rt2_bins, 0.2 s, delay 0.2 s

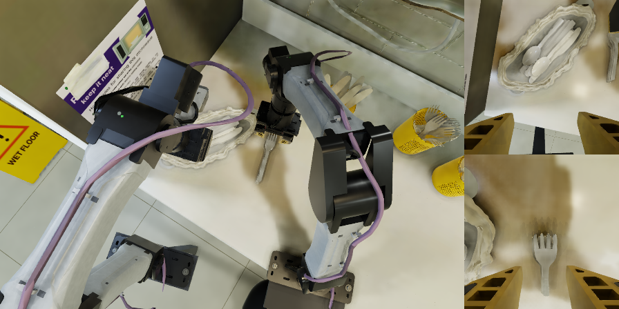R 329 -77 46, -19 3 -98, -22 -97 1, 38. L 251 114 200, 29 -6 -95, -22 -98 0, 55. Camera 63 12 760, 28 1 -96, 9 -100 1

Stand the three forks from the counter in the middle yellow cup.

0 128 128 124 128 128 128 149 128 128 128 128 128 128 107
